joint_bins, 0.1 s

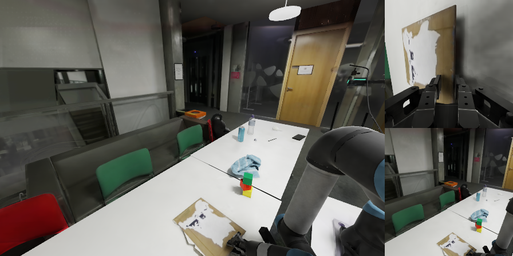R joints -143 -49 134 -212 -122 124, 413 318 38, 73 -11 -67, -67 9 -74, 21. Camera 289 706 720, 61 -71 -36, -76 -65 -2

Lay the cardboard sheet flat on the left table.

124 118 128 150 138 130 121
